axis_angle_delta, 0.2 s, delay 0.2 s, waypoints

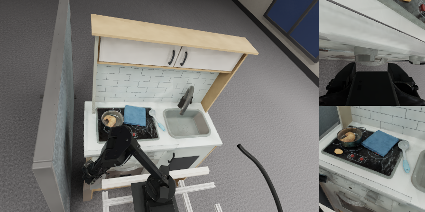R 152 152 -41, 53 -52 -68, 4 -78 63, 49. Camera -207 242 763, 61 -33 -72, -20 -94 27

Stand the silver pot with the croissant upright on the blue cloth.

position: -0.5 -1.7 1.5; rotation: 0.95 0.26 0.16 18.7; gripper: 5.0
